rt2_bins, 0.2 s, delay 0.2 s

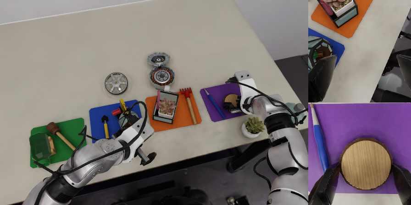R 380 -299 18, 51 2 -86, 3 -100 -1, 74. L 273 46 105, 32 -54 -78, -88 -47 -4, 82. Camera 68 60 712, 47 -10 -88, -20 -98 0

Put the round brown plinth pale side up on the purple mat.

0 129 128 129 129 127 128 0 128 128 128 128 128 128 0
